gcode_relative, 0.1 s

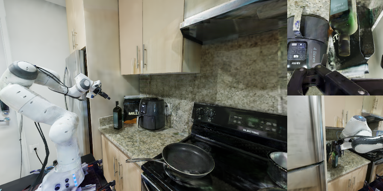R 393 404 343, 74 1 -67, -3 100 -1, 88. Camera -43 -740 544, 61 78 -14, 79 -62 0

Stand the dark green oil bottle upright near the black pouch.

G91 G1 X0.8 Y1.7 Z1.0 A0.3 B-0.1 C0.0 S87.8
